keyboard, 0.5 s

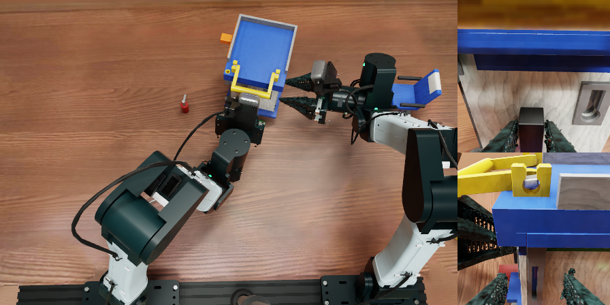R 129 753 400, -95 17 25, 25 -3 97, 35. L 43 776 393, 25 15 96, 97 0 -25, 16. Camera 899, 0 95 33, 100 0 0

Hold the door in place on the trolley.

R> a4 f1 w3 x4 L> w1 x5
